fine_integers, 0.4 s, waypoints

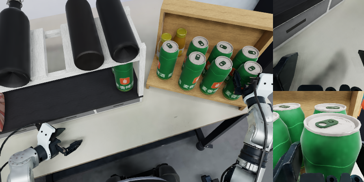R 365 -412 169, 97 -24 -8, -24 -97 -1, 66. L 295 206 25, 55 -64 -54, -65 -73 20, 86. Camera 64 9 681, 49 -8 -87, -16 -99 0
36489,-41184,16873,21755,-2814,20194,6571,29461,20639,2546,22679,-7263,11144,8600

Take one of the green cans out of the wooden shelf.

34401,-39118,21886,21294,-1602,21321,5234,29461,20646,2548,22681,-7262,11143,8600
